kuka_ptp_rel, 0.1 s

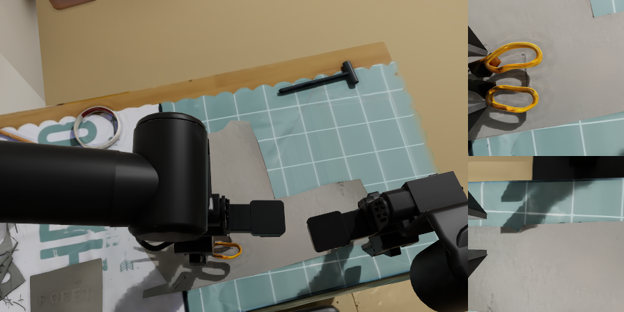R joints -45 -60 87 -149 41 86 83, 241 -203 49, 0 0 -100, 100 5 0, 33. L joints -96 26 -113 -124 78 71 0, 287 73 40, 0 0 -100, -99 16 0, 49. Camera 160 39 756, 34 -7 -94, -19 -98 0

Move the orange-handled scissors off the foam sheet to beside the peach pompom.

R: GRIP(33.6)
L: PTP_REL {A1 0.10, A2 1.00, A3 0.21, A4 0.42, A5 0.75, A6 0.17, A7 0.69}
L: GRIP(7.1)
